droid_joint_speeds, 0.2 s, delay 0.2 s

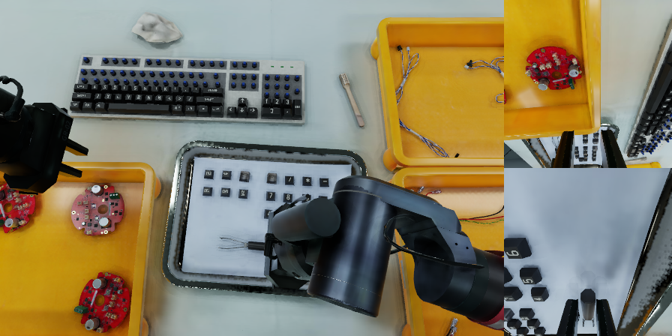R joints -32 -33 56 -118 -27 79 76, 169 -31 37, 2 26 -97, -100 9 0, 14. L joints -26 69 -18 -111 75 77 -28, 289 274 131, -2 -25 -97, 100 -9 0, 22. Camera 139 4 604, 29 1 -96, 0 -100 -1

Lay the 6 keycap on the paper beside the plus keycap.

[0.01, 0.00, 0.00, 0.03, 0.00, -0.03, -0.01, 0.76, 0.00, 0.00, 0.00, 0.00, 0.00, 0.00, 0.00, 0.53]
